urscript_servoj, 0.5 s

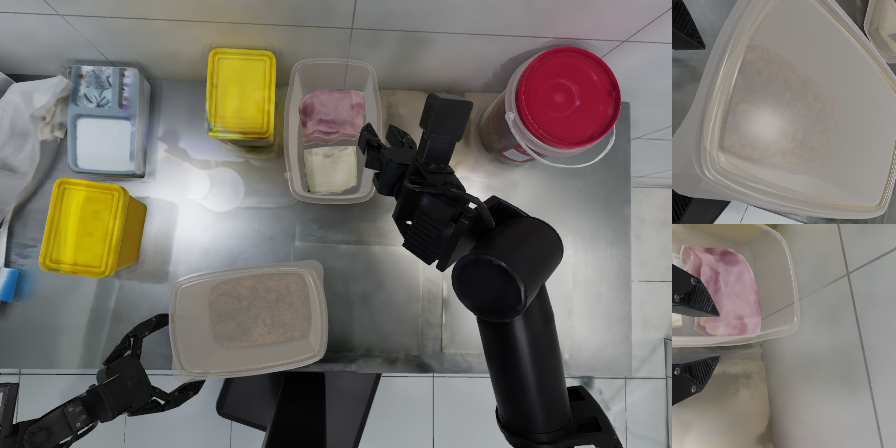R joints -25 -6 36 -92 -52 53 -33, 516 77 117, 58 37 -72, 32 -92 -21, 35. L joints 52 79 -42 -109 23 -26 25, 56 258 27, 49 -45 -74, -67 -74 1, 103. Camera 292 103 699, 8 -2 -100, 34 -94 4
servoj([-0.4313, -0.1031, 0.6258, -1.6082, -0.9065, 0.9181, -0.5740]) # right
rq_move(169) # right
servoj([0.8995, 1.3868, -0.7348, -1.8995, 0.4100, -0.4617, 0.4416]) # left
rq_move(1) # left

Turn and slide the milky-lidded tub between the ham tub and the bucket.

servoj([-0.2484, -0.3427, 0.6134, -1.9992, -1.0901, 0.9461, -0.7349]) # right
rq_move(147) # right
servoj([0.8039, 1.3485, -0.7024, -1.9432, 0.4266, -0.3289, 0.3469]) # left
rq_move(0) # left
